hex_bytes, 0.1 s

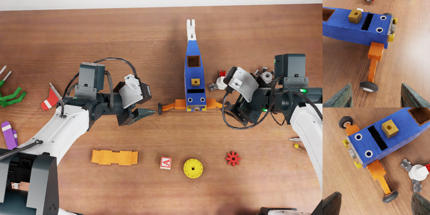R 181 746 308, -54 77 34, 51 -3 86, 71. L -42 777 309, 81 54 22, 27 0 -96, 50. Camera 904, -1 93 36, 100 1 0

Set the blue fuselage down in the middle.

80D7F27FD7C97FC85738D8037FB7A384C7F17CC770
